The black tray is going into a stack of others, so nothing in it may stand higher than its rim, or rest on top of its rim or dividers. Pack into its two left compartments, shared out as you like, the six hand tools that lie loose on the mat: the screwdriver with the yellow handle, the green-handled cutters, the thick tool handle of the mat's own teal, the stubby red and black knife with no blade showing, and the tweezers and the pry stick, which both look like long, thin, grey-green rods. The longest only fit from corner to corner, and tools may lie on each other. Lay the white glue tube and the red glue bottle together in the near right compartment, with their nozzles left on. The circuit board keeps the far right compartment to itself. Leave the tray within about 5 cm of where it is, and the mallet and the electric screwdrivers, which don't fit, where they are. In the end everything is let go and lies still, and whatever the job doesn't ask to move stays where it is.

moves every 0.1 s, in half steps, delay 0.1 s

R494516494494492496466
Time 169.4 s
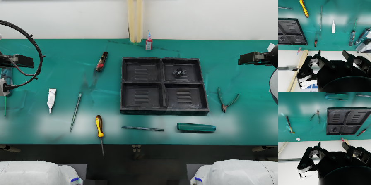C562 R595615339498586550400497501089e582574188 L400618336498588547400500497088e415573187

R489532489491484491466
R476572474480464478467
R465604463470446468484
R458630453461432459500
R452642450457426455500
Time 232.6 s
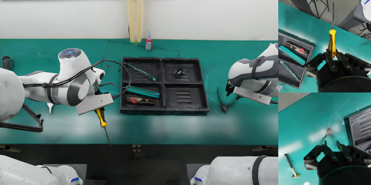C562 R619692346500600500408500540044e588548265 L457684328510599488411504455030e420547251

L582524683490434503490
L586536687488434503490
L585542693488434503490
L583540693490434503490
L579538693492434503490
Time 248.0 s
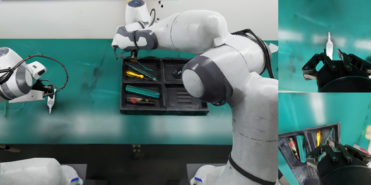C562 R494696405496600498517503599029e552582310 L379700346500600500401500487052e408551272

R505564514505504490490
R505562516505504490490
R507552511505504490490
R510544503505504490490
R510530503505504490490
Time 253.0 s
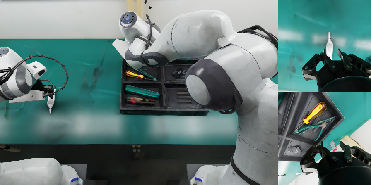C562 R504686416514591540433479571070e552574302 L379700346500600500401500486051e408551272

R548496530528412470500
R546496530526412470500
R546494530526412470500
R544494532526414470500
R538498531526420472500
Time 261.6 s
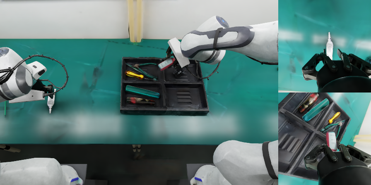C562 R541686389450587508460470587042e609566293 L379700346500600500401500486051e408551272

R554484372449548536490
R552498378447550538490
R545512383445552538490
R534518400462536527490e538496447
R523516418481520517490e527496458
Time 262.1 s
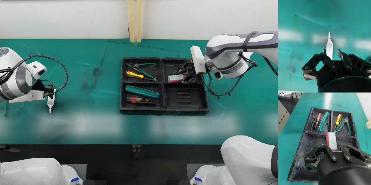C562 R553691366432574499497498600042e620564282 L379700346500600500401500486051e408551272

R504518452495506510490
R494524477
R488530499506496504490
R487538509508496505490
R487542513508494505490
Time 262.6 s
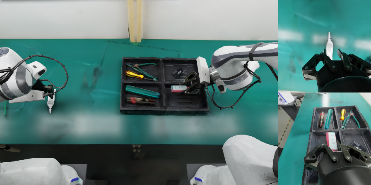C562 R555698358430572499502504600042e624566281 L379700346500600500401500486051e408551272

R487544515510494503490e525542538
R489538517510494503490
R490534521510492503490
R492522519510492505490
R494514520510492503490
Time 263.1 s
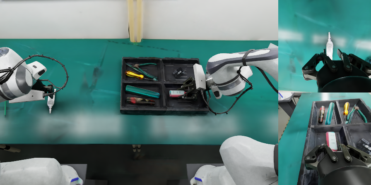C562 R554707356430572499503505600042e626571287 L379700346500600500401500486051e408551272

R496502520510492503490
R496494522510492503490
R496488522510492503490
R496488522510492501490
R496488522510492501490
R496488522510492501490
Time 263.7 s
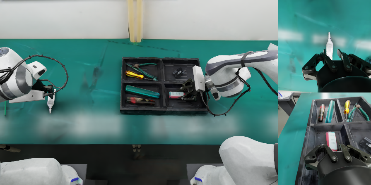C562 R554710356430571499502504600042e628574288 L379700346500600500401500486051e408551272

R496488522508494503490
R495488518506496502490
R493490509
R494494500
R498496496
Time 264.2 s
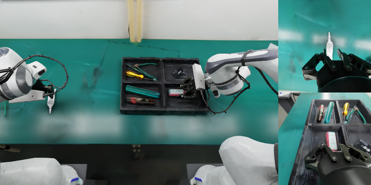C562 R554709360430571500500500600042e628575289 L379700346500600500401500486051e408551272

R500498494
R502498494
R502498494
R502498494
R502498494
R502500496
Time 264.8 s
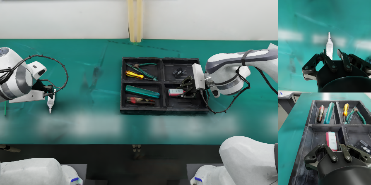C562 R554708359429571499500500600042e629575289 L379700346500600500401500486051e408551272

R500500496
R500502496
R500502496
R500502496500500500514
R500502496500500500509
R500500496500500500509
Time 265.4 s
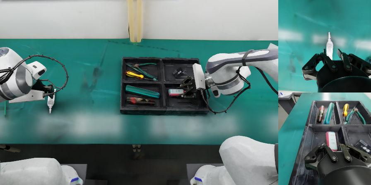C562 R554708359429570499499501600047e629575288 L379700346500600500401500486051e408551272

hold
hold
hold
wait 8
R500482500
R500464500
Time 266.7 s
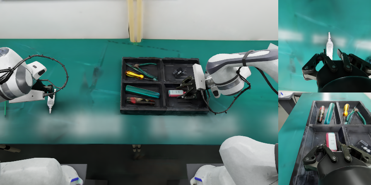C562 R554708359429570499499500600051e629574286 L379700346500600500401500486051e408551272

R504420498 L502522498500496500500
R512382497 L502544496500494500500
R557374494496502494500 L502554496
R601382490493504489500e403390404 L498560502
R641414487491504487500e406408422 L496558506
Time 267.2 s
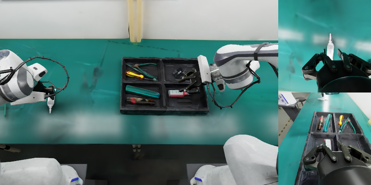C562 R557689361426567501498497600051e627567277 L380704344501600500401501483051e408551274

R661434493491504487500 L495552510
R666440507497504492500 L493542511
R663438519 L491534513
R665440521 L491528513
R669440521e500500496 L491526515
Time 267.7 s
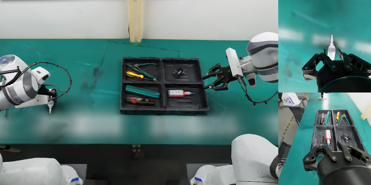C562 R586679359428570500501500600051e620558266 L381708344501600500402501482051e408553278

R657442520e508504503 L489524515
R645444519 L489524515
R607454518500496496500 L489522515
R575464520500496496500 L489522515
R539478519 L489520515
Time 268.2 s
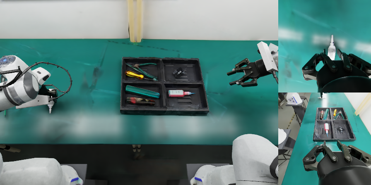C562 R611671359429570501502500600051e622559264 L381709344501600500402501482051e407553280

R519486518 L489520515
R509492517 L489520513
R507494515 L491516509
R509494515 L492510505
R511492515 L494502502
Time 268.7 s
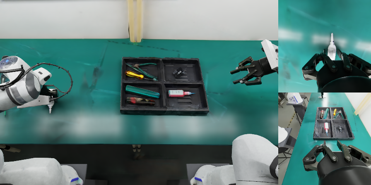C562 R612670360429571500501500600051e622559264 L380712345500600500401500484051e407555283

R509492513 L498496500
R505494510 L500492498
R502498506 L502492498
L504492496
L504492496
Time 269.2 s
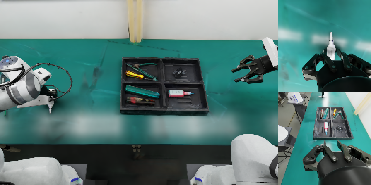C562 R613669362430571500499500600051e622559265 L379712346500600500401500484051e406555284

L504492496
L502492496
L502492496
L502494496
L502496494
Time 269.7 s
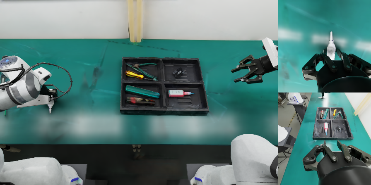C562 R613670362429570500500500600051e623560265 L379712346500600501401500484051e406555283

L503498492
L503500492
L503500492
L502500496
hold
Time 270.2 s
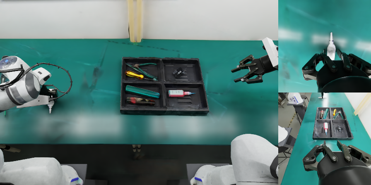C562 R613670362429570500500500600051e623560265 L380711345500600501401500484051e407555283

hold
hold
hold
L500500502500500500460
L500500502500500500460
L500500502500500500460
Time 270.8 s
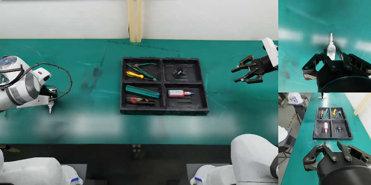C562 R613670362429570500500500600051e623560265 L380711345500600500401500484043e407555282

L500500502500500500465
L500500500500500500472
L500500500500500500472
L500480500500500500472
L500462500
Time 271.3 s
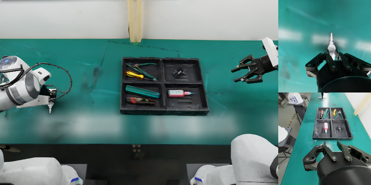C562 R613669362429570500500500600051e623560265 L380711345500600500401501484028e407554280

L498410502500504502490
L498366502500508502490
L538358501502520502490
L580366502502532502490
L632412500504542502490
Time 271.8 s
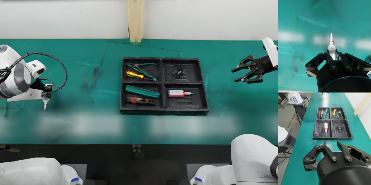C562 R613669362429570500500500600051e623560265 L383692346502600499400502492028e410549267

L667458495502548504490
L681492494502550504490
L681506494500550504490
L677508498502548504490
L676504504502546502490
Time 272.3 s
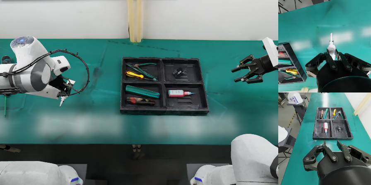C562 R613669362429570500500500600051e623560265 L416687345501600499403501525028e416547255

L680502506504546500490
L682502508504544500490
L685502515504544498490
L689504521502544498490
L693508523500544498490
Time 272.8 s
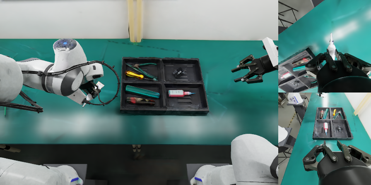C562 R613669362429570500500500600051e623560265 L449685343499600501416499555028e421547256

L695514523498546498490
L697518522496546500490
L697522522496548500490
L697522524496550502490
L697522526498550502490
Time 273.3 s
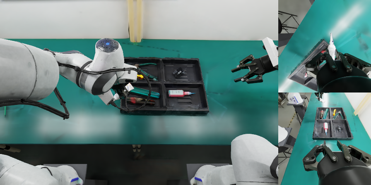C562 R613669362429570500500500600051e623560265 L483684342501600501436499577028e428549264

L697522526498550502490
L699524526498552502490
L699524526496552502490
L701526526496552502490
L701528526498552500490
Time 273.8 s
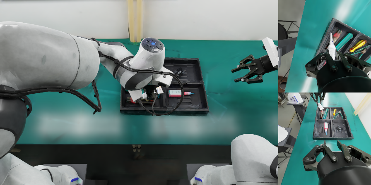C562 R613669362429571500500500600051e623560265 L517684342500600501464499593028e440556277

L703530526498552500490
L703542526498552500490
L703552526498550502490
L675560526498540502490
L646564526498528502490
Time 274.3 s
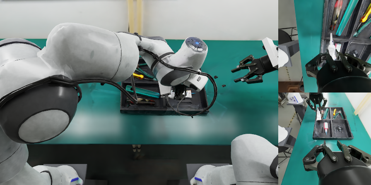C562 R613669362429571500500500600051e623560265 L550685343500600500495500600028e453568288

L596574526500516500490
L556578526500508500490
L528582524
L516582523
L516582521
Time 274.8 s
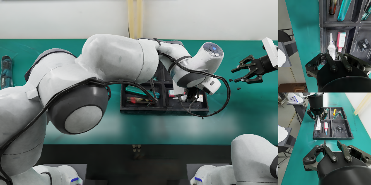C562 R613669362429571500500500600051e623560265 L560694343500600498500502600028e463580294

L519584518
L519582516504504498490
L521580516506504498490
L515570511506502500490
L508562507
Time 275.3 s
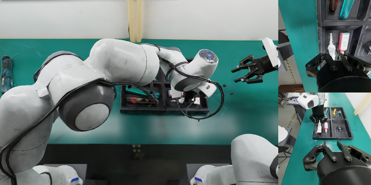C562 R613669362429571500500500600051e623560265 L560703344500600498501502600028e464584296

L509548507
L509538509
L509534509
L509532511
L509532509
L509532509
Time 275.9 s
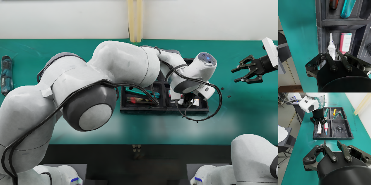C562 R613669362429571500500500600051e623560265 L560706344499600498502502600027e466586297

L509530507
L510522505
L508512503
L508502505
L506494504
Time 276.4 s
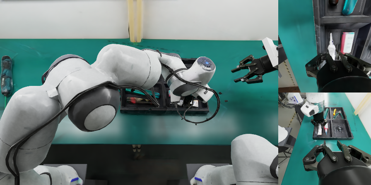C562 R613669362429571500500500600051e623560265 L561710344500600500502500600027e467588297

L502492504
L498496502
L496498498
L494500498
L494500496
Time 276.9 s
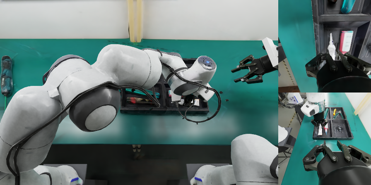C562 R613669362429571500500500600051e623560265 L562709345500600500501500600027e467588297

L494500496
L496500498
L496500498
hold
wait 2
L498498498500500500514
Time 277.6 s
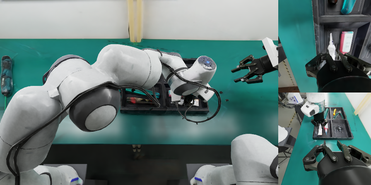C562 R613669362429571500500500600051e623560265 L561709345500600500501500600027e467588297

L498498498500500500509
L498498498500500500509
hold
hold
hold
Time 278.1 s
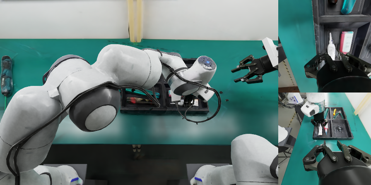C562 R613669362429571500500500600051e623560265 L561709345500600500501500600036e467588297

hold
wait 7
L500480500
L500462500
L494416500
L488376499
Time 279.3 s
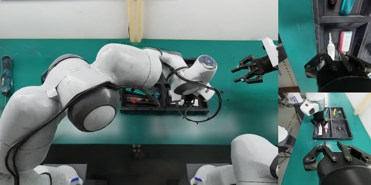C562 R613669362429571500500500600051e623560265 L561707345499600501501499600036e466586296

L440372499
L394386500
L346420498494502498500
L318450498492504497500
L310464497492504495500
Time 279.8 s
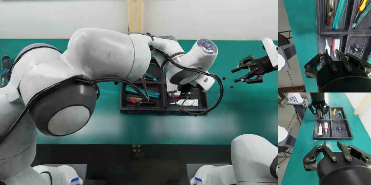C562 R613669362429571500500500600051e623560265 L545686347497600502500498600036e454570289

L312470495494504494500
L320466494496504494500
L326462492498504494500
L330458493500504494500
L332456497501506492500
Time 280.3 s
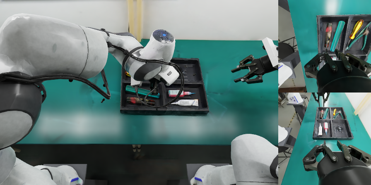C562 R613669362429571500500500600051e623560265 L510681348497600499499501600036e437556278

L334456499501506492500
L331456505503506492500
L333456507503504492500
L337456509505504492500
L339454509505504492500
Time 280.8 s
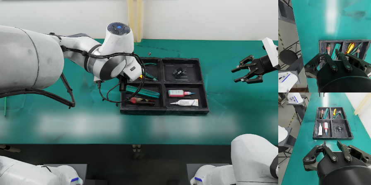C562 R613669362429571500500500600051e623560265 L476675348497600498499502600036e426548261

L339454509505506492500
L353456508503506492500
L367458506501506492500
L407464505501506492500
L439470507502506494500
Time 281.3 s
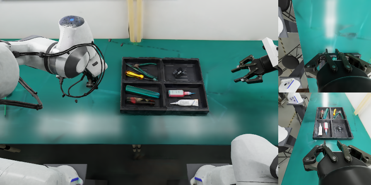C562 R613669362429571500500500600051e623560265 L446669349497600499499501600036e420546249

L477478506502506494500
L497484508500506494500
L505486508500506494500
L507486511500506494500
L507486511500506494500
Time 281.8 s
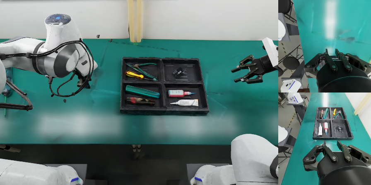C562 R613669362429571500500500600051e623560265 L442668349498600499499501600036e419546246

L507486511500506494500
L505486510500506494500
L503488512
L501490510
L502496506
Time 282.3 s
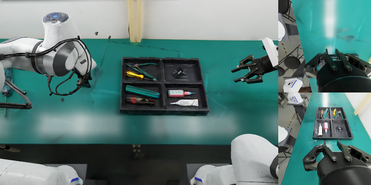C562 R613669362429571500500500600051e623560265 L443667350500600500502500600036e419546246

hold
hold
hold
hold
hold
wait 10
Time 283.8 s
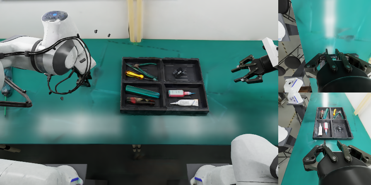C562 R613669362429571500500500600051e623560265 L443667350500600499502501600036e419546246

hold
hold
hold
hold
hold
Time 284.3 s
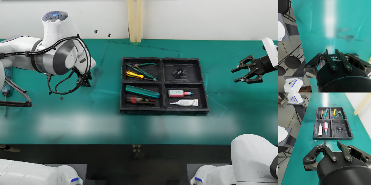C562 R613669362429571500500500600051e623560265 L443667350500600499502501600036e419546246

done
